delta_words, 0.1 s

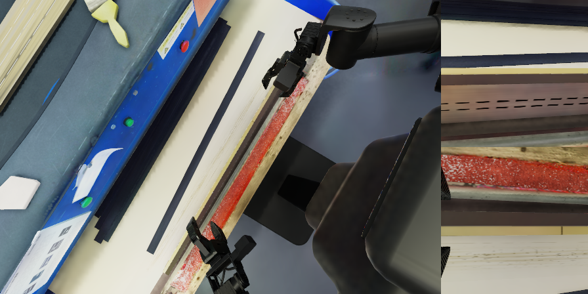R 194 790 244, -16 95 -26, -86 0 51, 52. L -76 778 -210, -42 68 61, 61 70 -36, 95. Camera 861, 0 100 5, 100 0 0

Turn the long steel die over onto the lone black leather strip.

R right 0 tipaway 0 close 4 L right 0
